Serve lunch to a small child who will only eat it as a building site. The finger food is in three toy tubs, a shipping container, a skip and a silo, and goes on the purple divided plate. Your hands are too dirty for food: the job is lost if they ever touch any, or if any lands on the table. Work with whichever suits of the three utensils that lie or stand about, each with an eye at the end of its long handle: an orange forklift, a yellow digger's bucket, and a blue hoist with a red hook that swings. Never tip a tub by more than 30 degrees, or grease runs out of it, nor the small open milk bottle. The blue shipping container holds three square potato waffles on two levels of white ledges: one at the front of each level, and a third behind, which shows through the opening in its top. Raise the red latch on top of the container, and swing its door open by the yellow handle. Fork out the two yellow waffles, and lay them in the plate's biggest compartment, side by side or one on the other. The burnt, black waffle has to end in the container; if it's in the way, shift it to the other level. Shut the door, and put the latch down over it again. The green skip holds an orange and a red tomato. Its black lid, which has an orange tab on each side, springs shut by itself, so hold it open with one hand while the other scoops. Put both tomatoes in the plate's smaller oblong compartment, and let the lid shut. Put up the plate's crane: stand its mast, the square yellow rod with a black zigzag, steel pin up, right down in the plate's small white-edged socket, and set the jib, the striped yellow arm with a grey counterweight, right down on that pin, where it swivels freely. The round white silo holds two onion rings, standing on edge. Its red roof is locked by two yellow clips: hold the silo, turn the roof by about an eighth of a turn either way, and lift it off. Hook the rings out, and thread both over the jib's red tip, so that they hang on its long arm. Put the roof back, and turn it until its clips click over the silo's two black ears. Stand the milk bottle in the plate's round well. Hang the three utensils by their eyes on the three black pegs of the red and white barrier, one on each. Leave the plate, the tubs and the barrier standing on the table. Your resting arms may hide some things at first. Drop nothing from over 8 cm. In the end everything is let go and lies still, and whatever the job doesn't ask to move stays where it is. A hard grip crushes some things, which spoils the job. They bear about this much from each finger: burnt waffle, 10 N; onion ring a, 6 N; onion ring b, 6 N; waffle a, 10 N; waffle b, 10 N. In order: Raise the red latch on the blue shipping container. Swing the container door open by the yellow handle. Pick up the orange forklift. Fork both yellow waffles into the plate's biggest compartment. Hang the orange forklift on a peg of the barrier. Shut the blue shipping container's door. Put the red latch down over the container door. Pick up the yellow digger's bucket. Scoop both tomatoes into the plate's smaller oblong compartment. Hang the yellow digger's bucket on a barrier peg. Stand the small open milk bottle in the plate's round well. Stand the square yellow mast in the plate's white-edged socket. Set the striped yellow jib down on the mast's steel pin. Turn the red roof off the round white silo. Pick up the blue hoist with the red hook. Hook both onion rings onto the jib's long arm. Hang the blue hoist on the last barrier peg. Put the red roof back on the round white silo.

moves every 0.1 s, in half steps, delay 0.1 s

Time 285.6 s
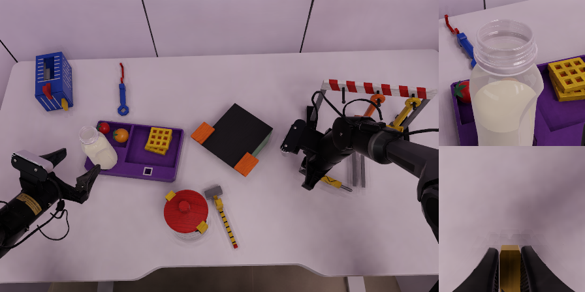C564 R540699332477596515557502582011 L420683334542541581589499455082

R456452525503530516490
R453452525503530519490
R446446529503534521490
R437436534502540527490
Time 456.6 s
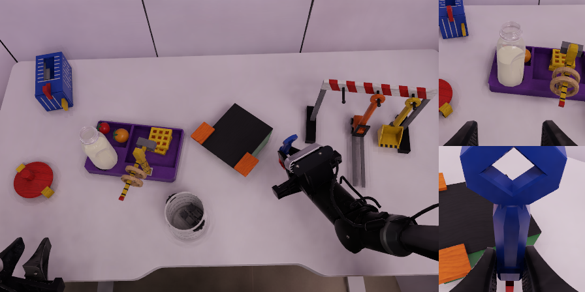C564 R530680331464543583592500540014 L422645283502549587600499498035

R588534527489548499490 L492488497504496502500
R586530528489548499490 L492488497
R586526531490550501490 L492488497
R580524531491548502490 L493488498
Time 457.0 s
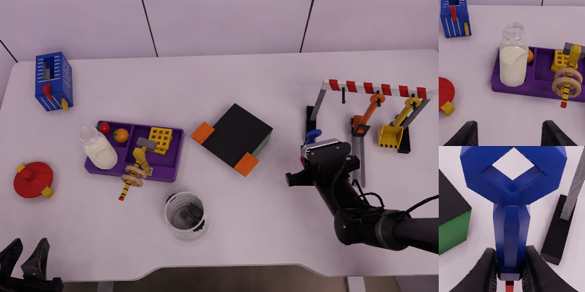C564 R542685336487549586599503514014 L422645282502549587600499498035

R575524528491546502490 L493488498
R557516519494532500490 L493488498
R546510519496526498490 L493490498
R538508520496520498490 L493490498
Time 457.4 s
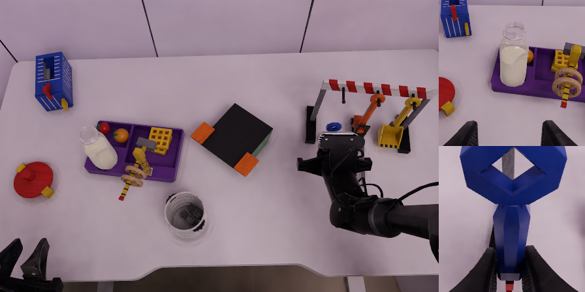C564 R551689341505552585599505491014 L421645282502549587600499499035

R536508519497518500490 L494492500
R526508520497512500490 L496492498
R516506518499506498490 L496492498
R512504516 L496492498
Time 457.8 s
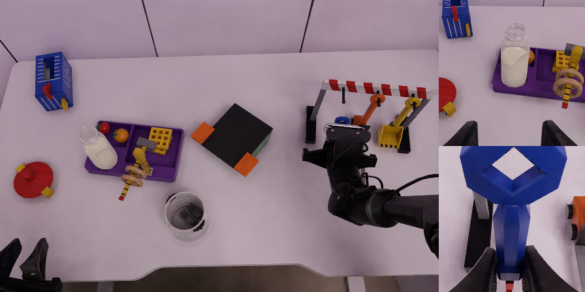C564 R554689344511552584599506484014 L421645282502549587600499499035

R508504515 L496492498
R508504515 L496492498
R505504514 L496492498
R504504510 L496492498
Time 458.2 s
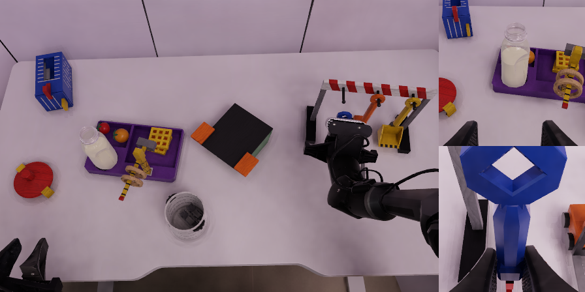C564 R556689347512552584598506482014 L421645282502549587600499499035

R501504504 L496492498
L496494498
L497496500
hold
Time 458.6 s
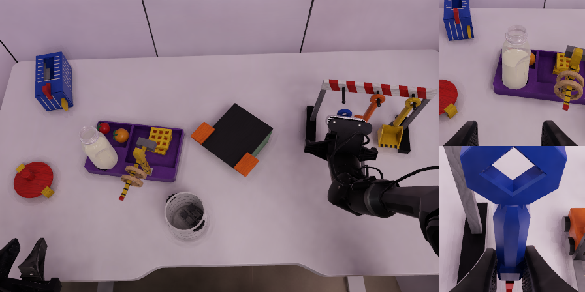C564 R556689348512553584598506482014 L421644282501548588600499499035

hold
hold
hold
hold
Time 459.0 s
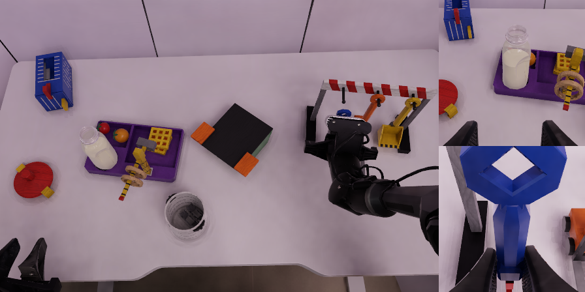C564 R556689348511553584599505484014 L421644282501548588600499499035

R502500509499500498490
R506500519496500498490
R505498527
R505498527
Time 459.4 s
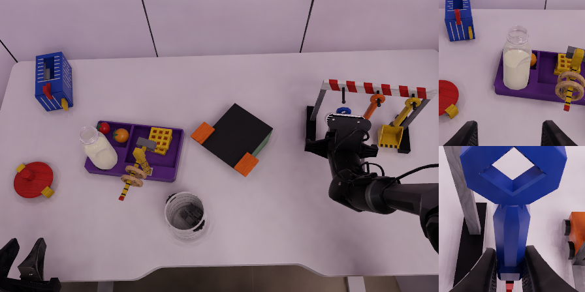C564 R556689350511554583599503484014 L421644282501548588600500499035

R504500523
R504500520
R503500521
R503498521
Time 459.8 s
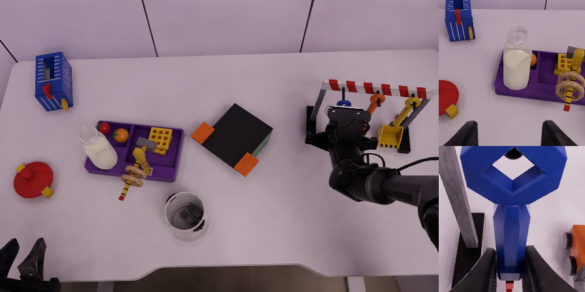C564 R557690354512555583599504484014 L421644282501548588600500499035

R503498521
R502498520
R502498520
R499498514
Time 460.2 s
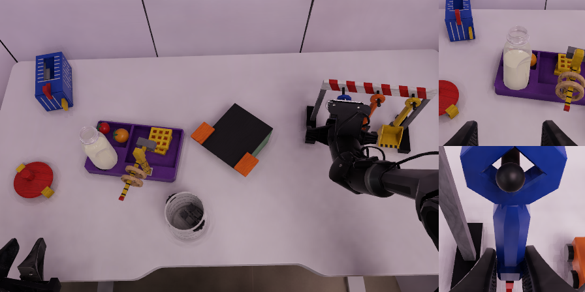C564 R558690357512555583599504483014 L421644282501548588600500499035

R499502511
R501506513
R501506513
R501502510
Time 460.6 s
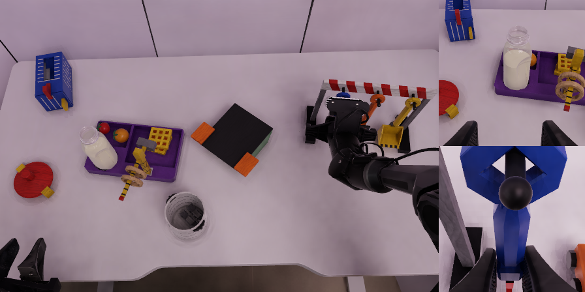C564 R558691359512555583599503484014 L421644282501548588600500499035

R498500504
hold
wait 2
R498500501501500502522
R498498501501500502522
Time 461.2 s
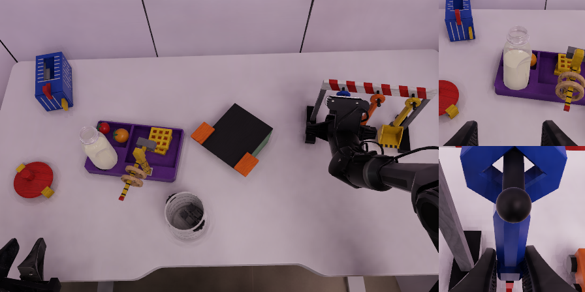C564 R558691359512555583599503484019 L421644282501548588600500499035

R496486480500500500516
R493472458
R493462440
R493460432
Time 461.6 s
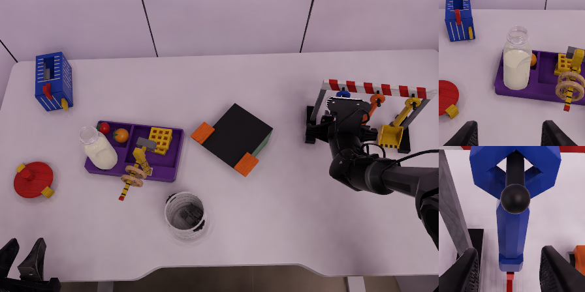C564 R557687354511554583599503484034 L421644282501548588600500499035

R498474452
R500488473
R502496487
R502498490
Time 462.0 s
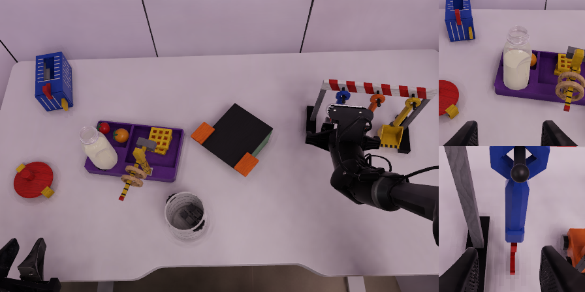C564 R556684350511554583599503485034 L421644282501548588600500499035

R502498490
R503498492
R503498492
R503498492
R503498492
R503498492
R503498492
R503498492
R503498492
R503498492
R502498493
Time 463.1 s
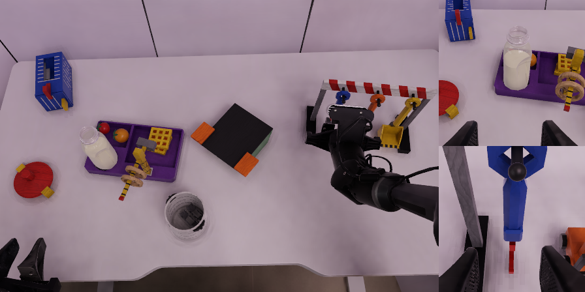C564 R556684350512554583599503484034 L421644282501548588600500499035

R502498496
hold
hold
hold
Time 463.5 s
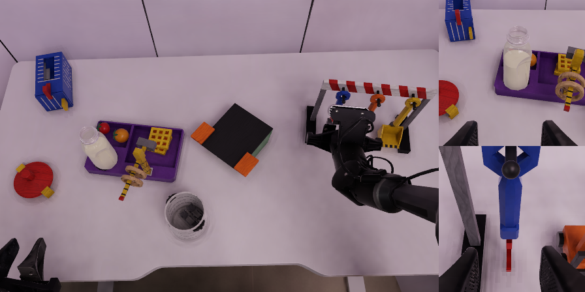C564 R557684349512554583599503484034 L421644282500548588600500500035

L489510509491492502500
L482520519483486505500
L472532532471480504500
L469542540464478505500
L463548546457480503506
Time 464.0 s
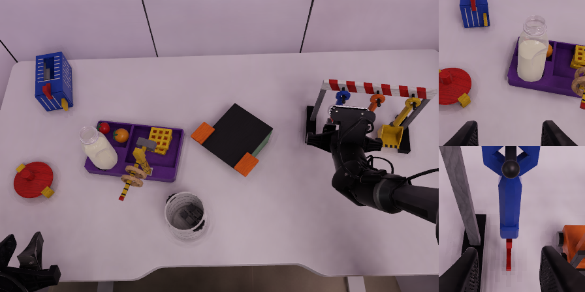C564 R557684349512554583599503484034 L416649287489561579599503512036

L461550547456484501506
L461552550456488496505
L457552554458490494500
L473536539472496492500
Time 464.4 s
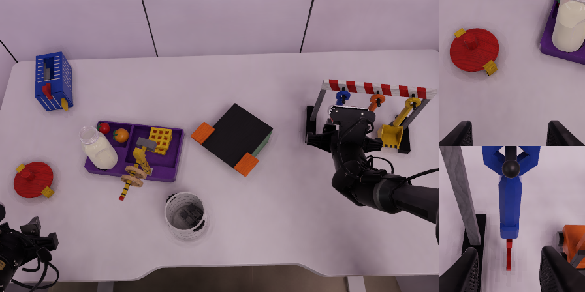C564 R557684349512554583599503484034 L409656294481577561598507520042

L479538543475500490500
L471542546472500490500
L470544545472500490500
L468546549475502490507
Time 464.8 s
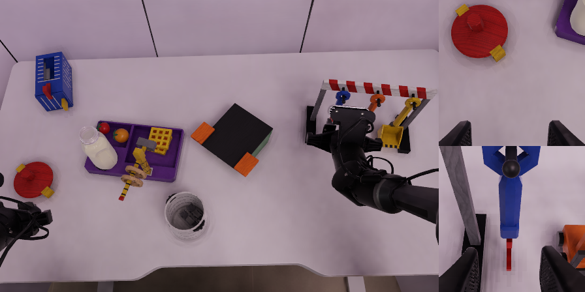C564 R557684349512554583599503484034 L404663301485586548598506520042

L465550552477502489507
L464552556477502489500
L478536538486502491500
L476538537489504491500
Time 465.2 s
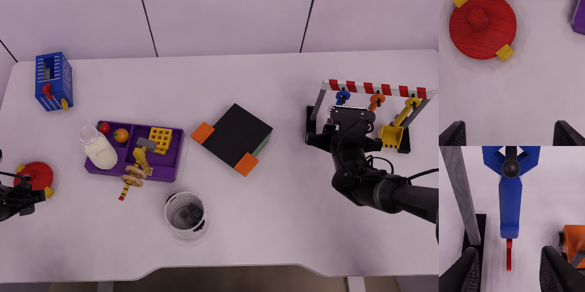C564 R557684349512554583599503484034 L398671310490593536598504519049

L472542543489506491500
L464550553486506491500
L478536538492504494500
L476538537495504494500
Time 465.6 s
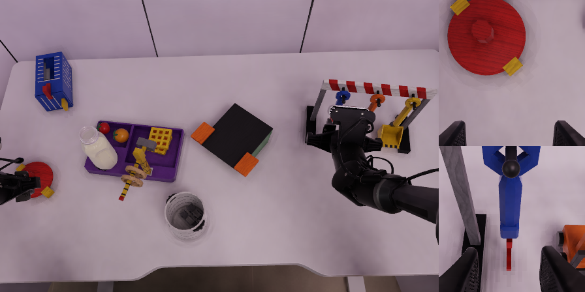C564 R557684349512554583599503484034 L392677317493595531599502516049

L475540541495506494500
L472544543495506494500
L478538538496506495500
L483532529496504495500
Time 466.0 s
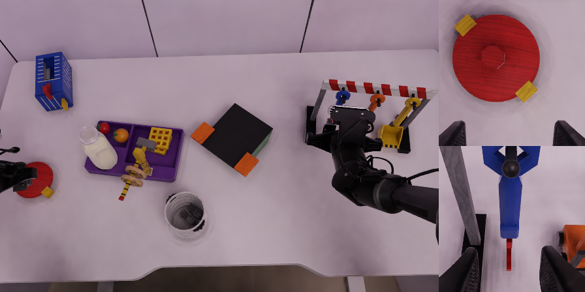C564 R557684349512554583599503484034 L387683324496595529599501513049

L487526525499504496500
L490522519
L493520517
L496518514
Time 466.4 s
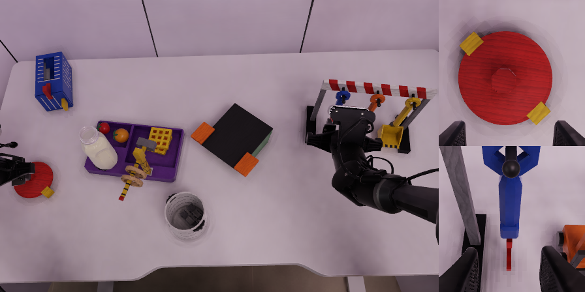C564 R557684349512554583599503484034 L384687328496595529599500511049

L496516511497502497500
L496516511
L496516511
L498514507
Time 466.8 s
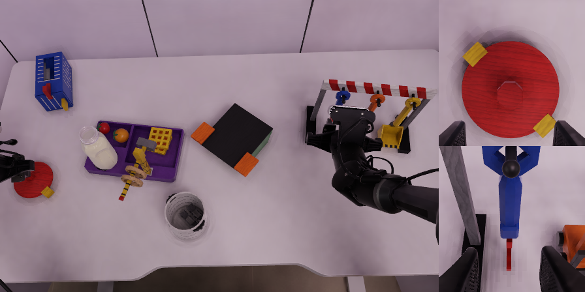C564 R557684349512554583599503484034 L382688330496596529599501510049

L501512504
L503508500
L504508499
L506506498
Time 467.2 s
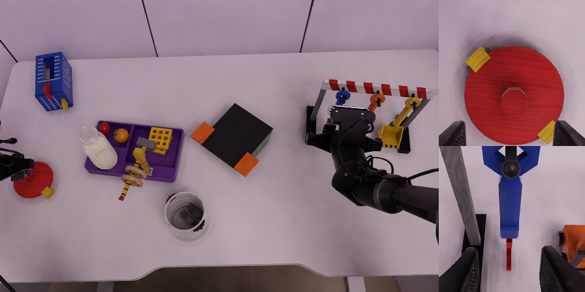C564 R557684349512554583599503484034 L382689330496596529599501510049

L507506499
L507506499
L507508499
L507506499
L507506499
L507506499
L507508499
L506508498
L506506498
L506504498
L506504498
L506504498
L506504498
L505504496
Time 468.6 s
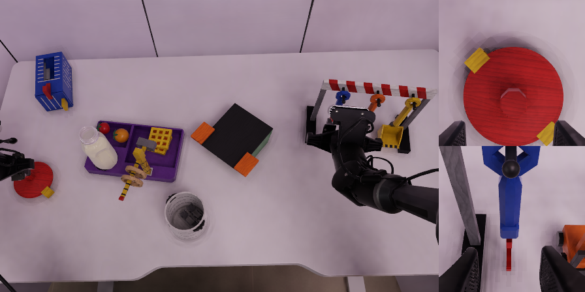C564 R557684349512554583599503484034 L382689330497596529599500510049

L503504497
L503504497
L503502497
L503502497
L503502497
L503502497
L503502497
L503522503
L501540507
L499546511
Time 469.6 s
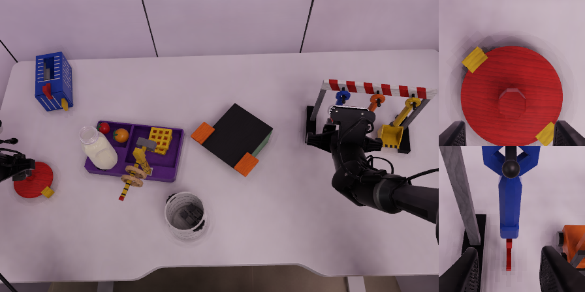C564 R557684349512554583599503484034 L382693331498596528599499511049

L501544510
L502536509
L502530509
L504524507500502500500
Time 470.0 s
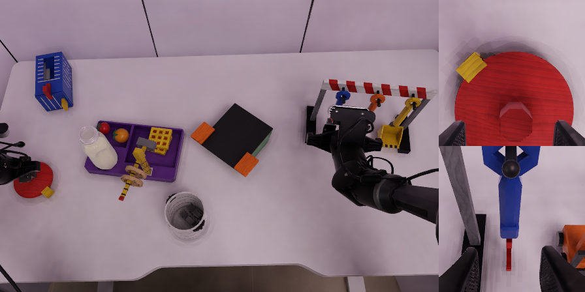C564 R557684349512554583599503484034 L381698332498596528599499511049

L504522505
L504520505
L502520506
L504520505
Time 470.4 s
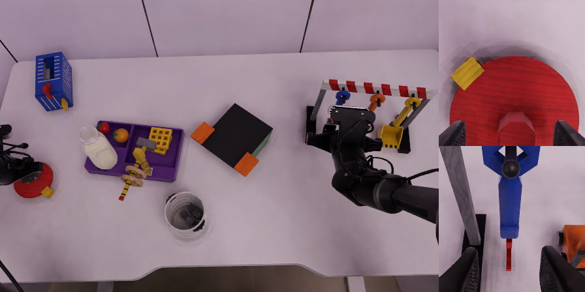C564 R557684349512554583599503484034 L381701333498596528599499511049

L504514505
L504508502
L506504500500502500460
L504504499501502502460
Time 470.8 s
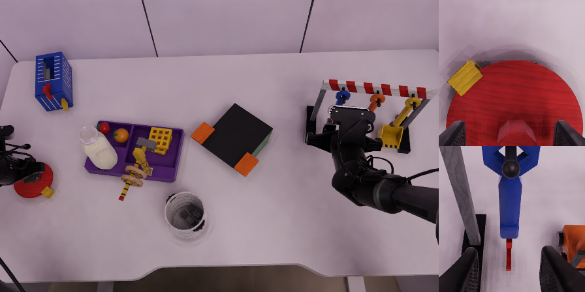C564 R557684349512554583599503484034 L381702334498596528599499511034

L504504499501502502466
L504504499500502500481
L504504499500500500481
L504504499500500500481
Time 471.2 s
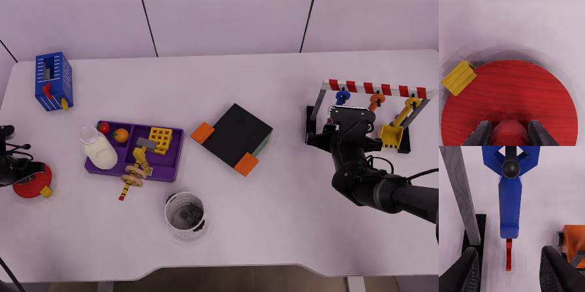C564 R557684349512554583599503484034 L382702334499596528599499510019

L504504499
L504504499
L504504499
L504504499
L502504499
L502504499
L504504499
L504504499
L502504499
L502504499
L503504497
L503504500
L503504497
L503504497
L504504499
L503504497
L502504499
L503504497
L503504497
L502504499
L503504497
L503504497
L502504499
L503504497
L503504497
R484500488502488496512 L503476497
R468500475503478492512 L503450497
R453498467506468489522 L525430492501504502490
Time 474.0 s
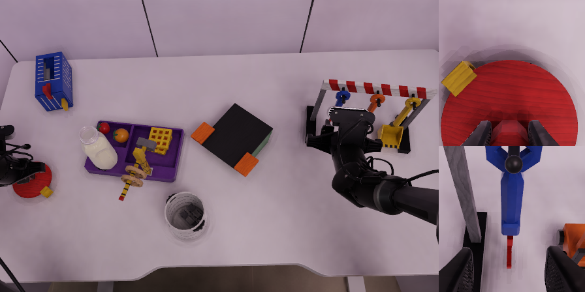C564 R555684347509554584599501488045 L382701333499596528599498511019

R446496465508462491517 L539420490505508503490
R454496471506468492508 L539432490505508503490
R455496473506470495516 L546442483505508503490
R455496473506470495516 L557444477505510503490
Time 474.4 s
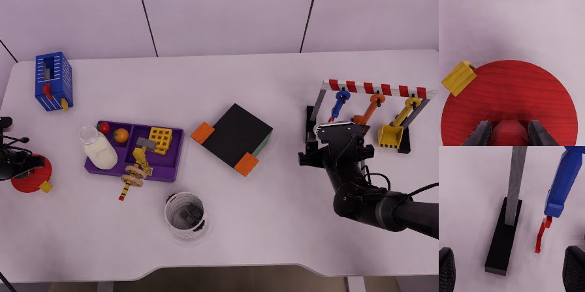C564 R548684341496552585600496507069 L388690333499595531600499507019

R452496470506468495508 L564440476507512505490
R466496479505478496500 L545458482505508503490
R466496479506478498517 L542458482507510505490
R462496475506474498517 L551452479510512505490
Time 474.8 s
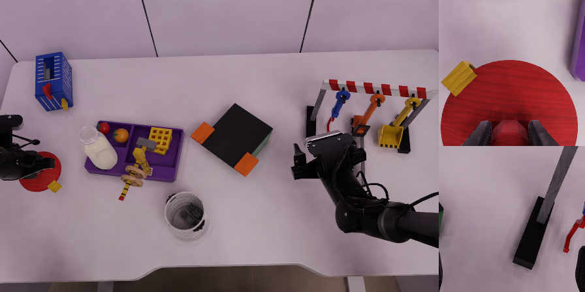C564 R543684337486550585598492521086 L397682330500593535600500501019

R454496469506470498508 L561442476511514506490
R465496478504478499500 L542458482508510503490
R463496476504478499507 L544460480508510503490
R461496473506474500507 L552458478510514502490
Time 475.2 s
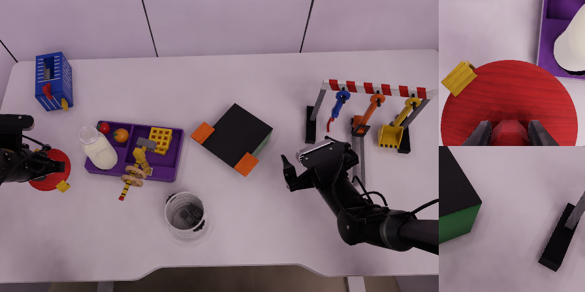C564 R537684333475548584594490534096 L406675328500591541600502494019

R453496467506468500500 L567450476511516504490
R463496476503476500500 L545464482508512503490
R462496475503476500500 L547468480507514502490
R458496470503474500500 L557468477507518502490
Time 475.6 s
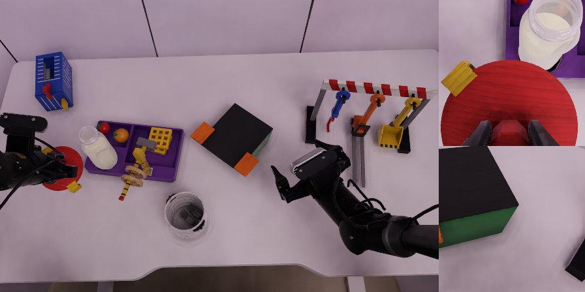C564 R532684328463547581588489546099 L415669325503589546599504485019

R453498464503470500500 L571462472508522501490
R465498475501478502500 L548472479506514500490
R463498473503476503500 L550480478503516500490
R460498469503474503500 L561486476500522500490
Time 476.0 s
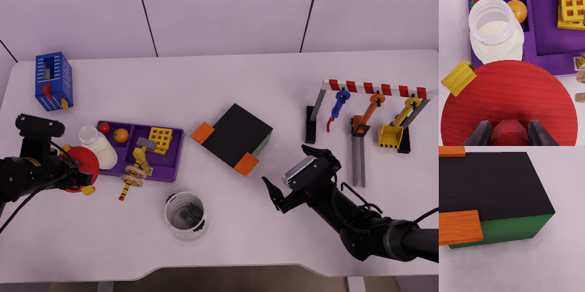C564 R525683323451545574580488559099 L427664322510587548596504473019

R451498463503468503500 L574484472500526500490
R463500473501478502500 L551488479500518500490
R462504472500476503500 L551492479497518500490
R458508467498472501500 L560496477496522501490
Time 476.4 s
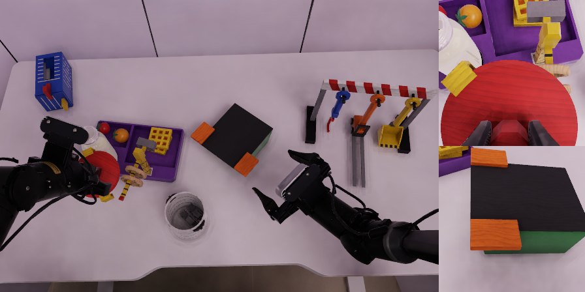C564 R520683319442544569572488568099 L437663319517588545593502462019

R453512464498468501500 L568496475494526502490
R450518464497464500500 L571504475490528504490
R447522464496464501500 L574510478487528506490
R450518470497466503500 L566512482487524506490
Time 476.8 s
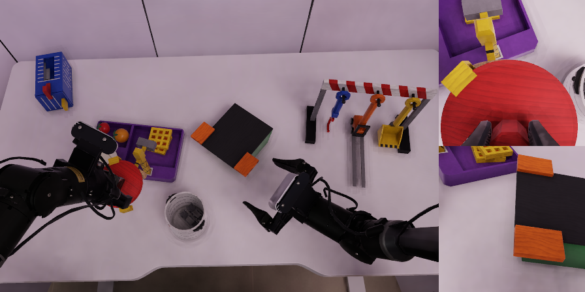C564 R513685313430544556557489581099 L450665314523590536585500447019

R452520476497468503500 L566512482487524509490
R452524478495468504500 L569514482487524509490
R454526481495468504500 L566512482488524511490
R453534483492466507500 L562518483489520509490
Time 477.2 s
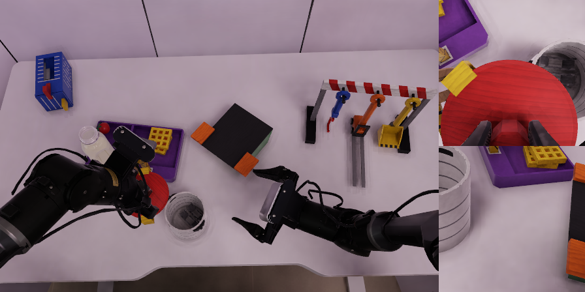C564 R506689308420544541541491591099 L462669310523594524576498435019

R452540481491464508500 L559522485491518511490
R465530488492474507500 L539514493495512507490
R470530489494476508500 L518520500498506504490
R471532491492476509500 L504526505
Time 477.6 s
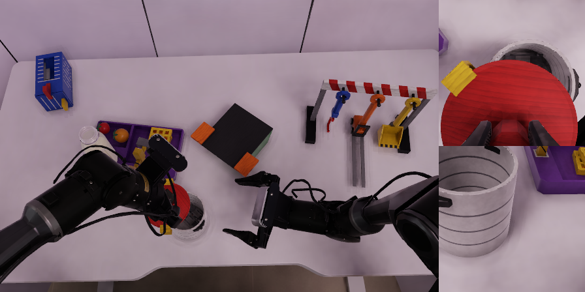C564 R500694306413543525526496596099 L469673307521596517570497429019

R475528493492480507500 L501526507
R478524493492482507500 L500516506
R480522496494484505500 L500506506
R482522497495484507500 L500500506
